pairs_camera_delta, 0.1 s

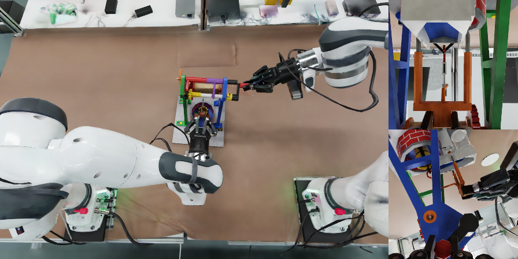R 195 -163 716, -86 25 44, -9 78 -62, 18. L 31 -59 801, 10 -89 45, -100 -8 5, 20. Camera 930, -3 -33 -94

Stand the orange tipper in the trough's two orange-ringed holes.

R: position x=+0 y=+0 z=+0 rotation rx=+0.0 ry=+0.0 rz=+0.1 grip=-18 | L: position x=+0 y=+0 z=+4 rotation rx=+0.9 ry=+1.3 rz=-0.3 grip=-19
